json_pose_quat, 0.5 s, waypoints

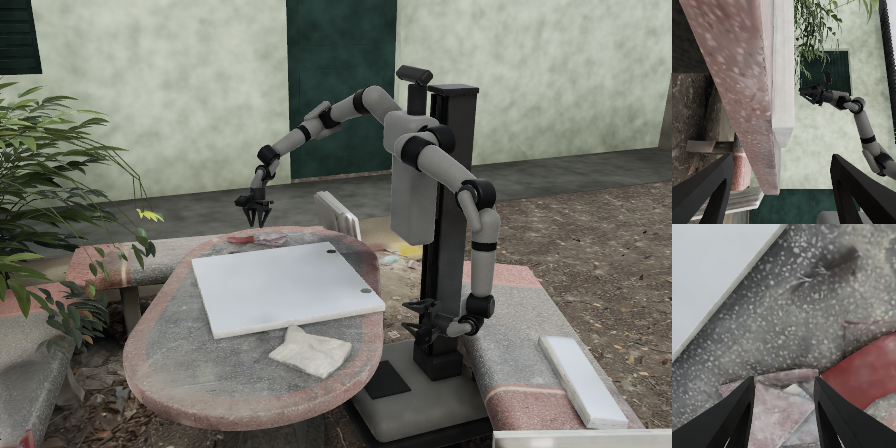R 442 -319 91, 12 17 -98, 68 -73 -4, 37. L 163 337 11, 65 -76 0, 0 0 100, 60. Camera 854 1707 839, -31 -89 -34, -94 33 0
{"right": {"position": [0.442, -0.319, 0.091], "rotation": [0.057, -0.926, -0.363, -0.086], "gripper": 0.037}, "left": {"position": [0.163, 0.337, 0.011], "rotation": [0.663, 0.664, 0.242, 0.246], "gripper": 0.060}}

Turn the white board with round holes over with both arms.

{"right": {"position": [0.493, -0.287, 0.084], "rotation": [0.096, -0.856, -0.487, -0.143], "gripper": 0.014}, "left": {"gripper": 0.059}}
